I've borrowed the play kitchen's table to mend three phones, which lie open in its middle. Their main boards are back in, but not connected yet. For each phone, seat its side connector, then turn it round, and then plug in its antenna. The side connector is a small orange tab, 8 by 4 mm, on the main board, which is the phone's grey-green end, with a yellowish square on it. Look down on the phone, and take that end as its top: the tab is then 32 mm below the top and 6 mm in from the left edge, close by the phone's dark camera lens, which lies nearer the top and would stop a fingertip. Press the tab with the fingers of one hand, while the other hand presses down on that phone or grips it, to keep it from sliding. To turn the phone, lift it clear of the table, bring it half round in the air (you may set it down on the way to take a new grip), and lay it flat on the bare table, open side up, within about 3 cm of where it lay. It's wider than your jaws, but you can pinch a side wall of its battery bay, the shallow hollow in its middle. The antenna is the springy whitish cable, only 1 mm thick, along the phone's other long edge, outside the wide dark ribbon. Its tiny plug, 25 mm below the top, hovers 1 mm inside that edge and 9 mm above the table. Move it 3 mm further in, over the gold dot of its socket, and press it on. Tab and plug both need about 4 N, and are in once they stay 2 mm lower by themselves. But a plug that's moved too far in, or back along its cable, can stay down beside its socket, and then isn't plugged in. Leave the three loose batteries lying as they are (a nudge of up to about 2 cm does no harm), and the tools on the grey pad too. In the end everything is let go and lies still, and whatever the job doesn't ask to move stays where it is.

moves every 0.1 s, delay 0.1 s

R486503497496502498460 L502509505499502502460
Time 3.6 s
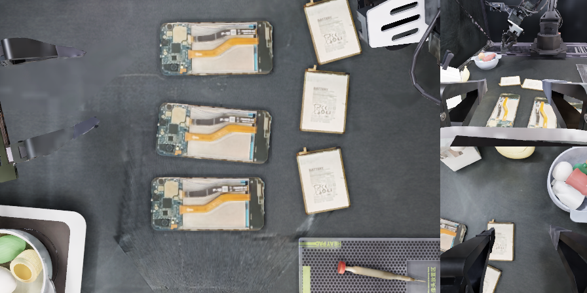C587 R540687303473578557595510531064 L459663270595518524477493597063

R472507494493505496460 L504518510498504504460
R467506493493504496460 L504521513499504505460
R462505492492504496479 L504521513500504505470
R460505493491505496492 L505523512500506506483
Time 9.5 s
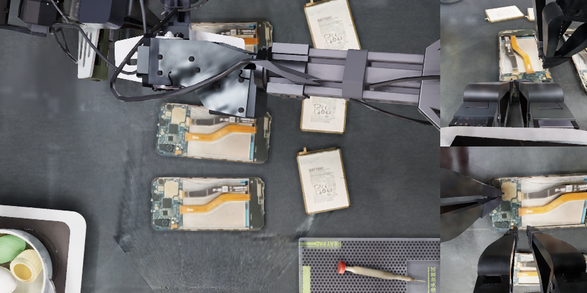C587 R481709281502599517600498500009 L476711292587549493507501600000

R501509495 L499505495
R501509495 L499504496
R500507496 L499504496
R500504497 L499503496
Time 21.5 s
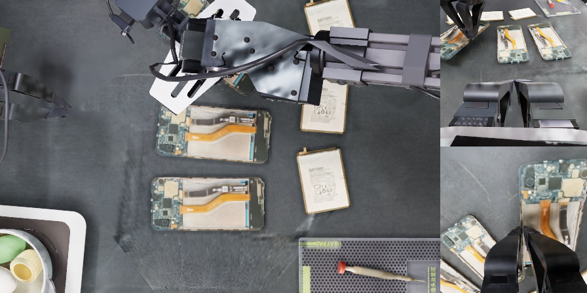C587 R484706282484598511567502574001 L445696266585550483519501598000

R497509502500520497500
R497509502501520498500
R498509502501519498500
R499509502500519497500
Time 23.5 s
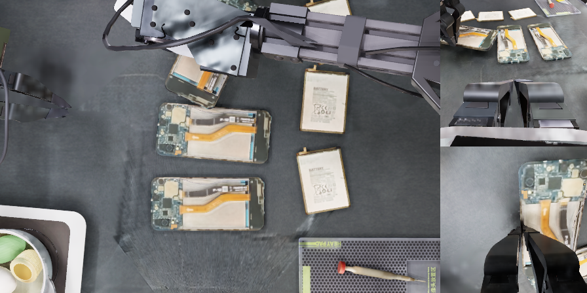C587 R481706292507599515585502448001 L445696266585550483519501598000

R509509507499521497500
R509508506499522497500
R510508506499522497500
R511508505500522497500
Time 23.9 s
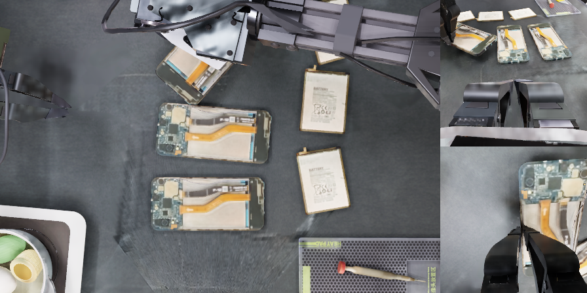C587 R483706294511599511567501426001 L445696266585550483519501598000

R511509505500521497500
R511509504499521497500
R512509504499521497500
R512509504499522497500
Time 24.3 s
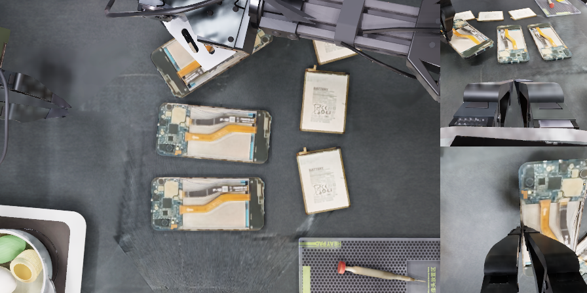C587 R485706295513599508544501410001 L445696266585550483519501598000

R512508502499522497500
R513508502499522497500
R514510501499521496500
R515510500498520496500
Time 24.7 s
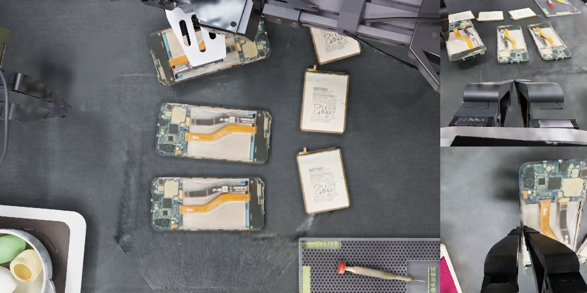C587 R486707296514599503517501402001 L445696266585550483519501598000

R513512499498516497500
R512513499499512497500
R510513499499507497500
R508513499499503497500
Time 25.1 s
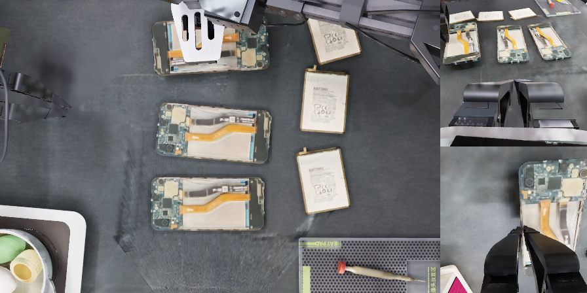C587 R488709297515599500501500400001 L445696266585550483519501598000

R508514498499501497500
R508515499499500497500
R508517499499500497500
R509518499499500496500
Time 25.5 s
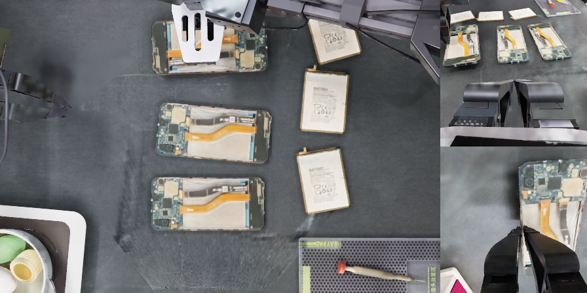C587 R487711297514599501500500400001 L445696266585550483519501598000

R510517498499500496500
R510515499498501496500
R509514498498500496500
R509512498499500495500
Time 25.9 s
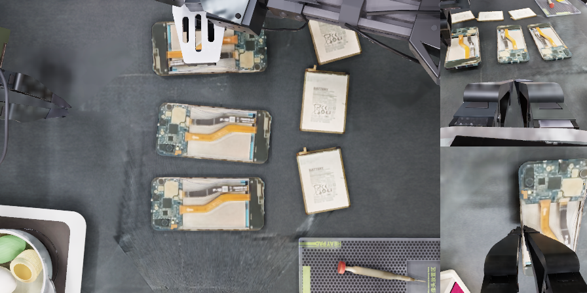C587 R487712297513599500500500400001 L445696266585550483519501598000

R509512498499500495500
R509512499499500496500
R507508499499500497500
R505505499
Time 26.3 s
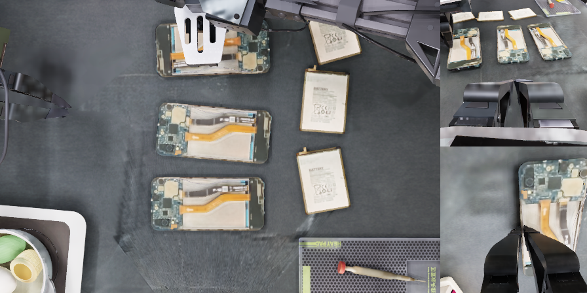C587 R489714296516599499500499400001 L445696266585550483519501598000

R503503500
R502502500
hold
hold
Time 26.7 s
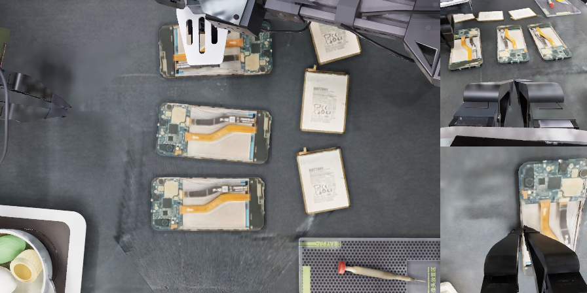C587 R489715296517599499500499400001 L445696266585550483519501598000

R501501500500500500514
R501501500500501500509
R500500500500500500505
hold
hold
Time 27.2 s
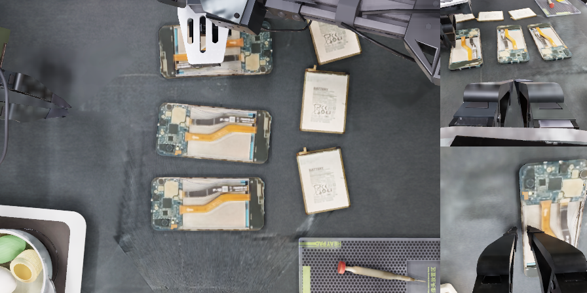C587 R490715296517598499500499400010 L445696266585550483519501598000

hold
R500496500
R500493500
R499489500
R499484500
R499481497500496502500
R499479494501492503500
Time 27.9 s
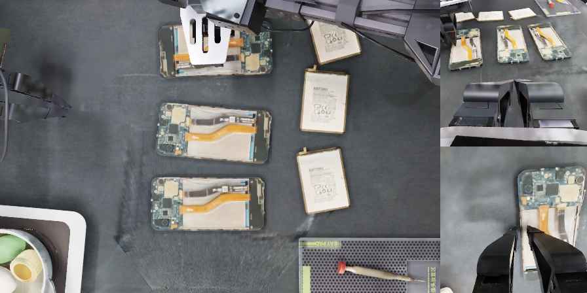C587 R491714296520598498501498400010 L445696266585550483519501598000

R502481486501486503500
R504484479501481502500
R505487474500477502500
R507488473500476502500
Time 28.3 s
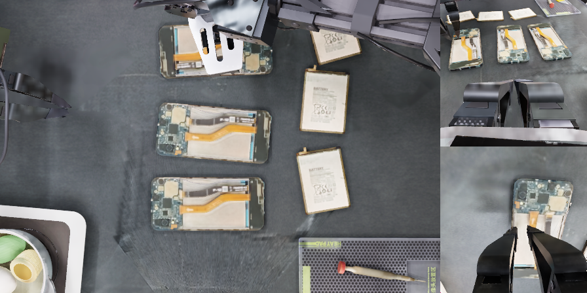C587 R494711291519598502521498402010 L445696266585550483519501598000

R503490482497465502500
R500492491493453500500
R497493497492447499500
R497493499491446499500
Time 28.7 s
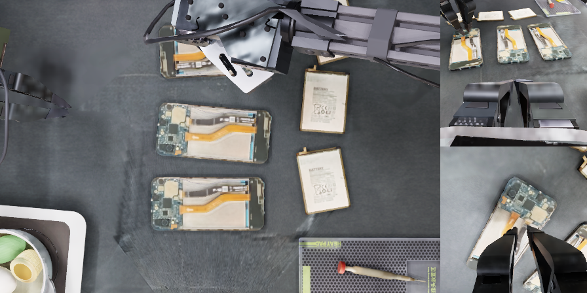C587 R496710286518598504568490428010 L445696266585550483519501598000

R497493499491446499500
R495493498491447499500
R498494492494461498500
R500495486498473497500
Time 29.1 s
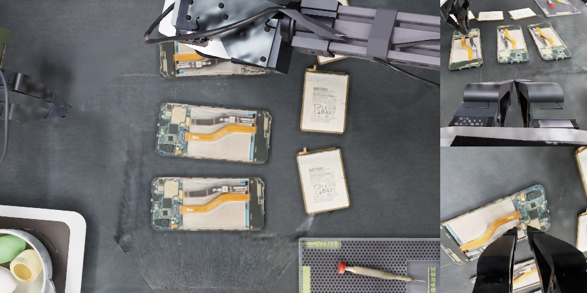C587 R498709286519598504597482484010 L445696266585550483519501598000

R502496481500479496500
R504496480501482495500
R503496485501487497500
R502495489501489498500
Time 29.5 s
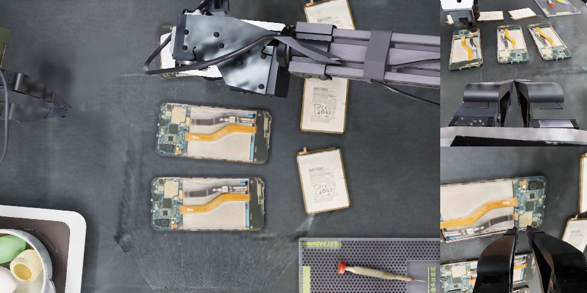C587 R500710281524597509597475506010 L445696266585550483519501598000

R502495491501490499500
R500495492501491499500
R499493491501492500500
R499495492502493500500
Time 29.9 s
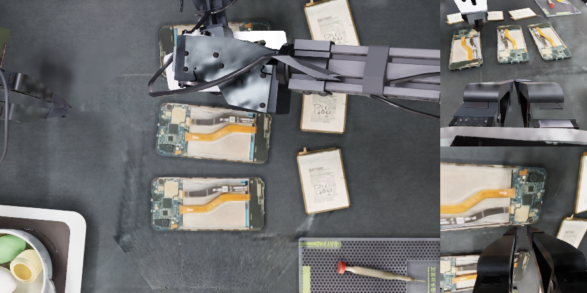C587 R502711278527596511595472515010 L445696266585550483519501598000

R499498492501493500500
R498498493501494500500
R497496496501496501500
R497496497
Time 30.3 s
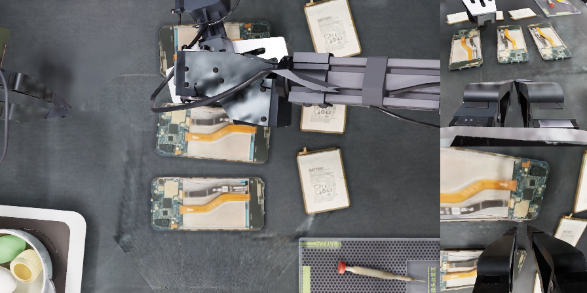C587 R503711277528595513593470520010 L445696266585550483519501598000

R497496497
R497496497
R497496498
R497496498
R497496498
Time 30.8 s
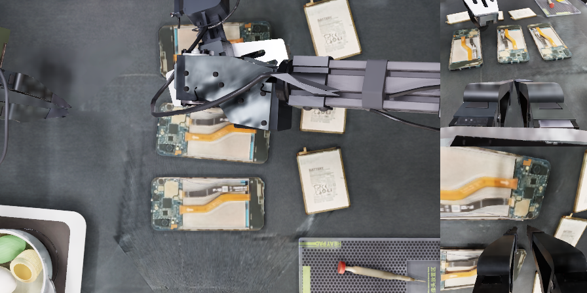C587 R502711276528595514593470521010 L445696266585550483519501598000

R498496500
R498497500
hold
hold
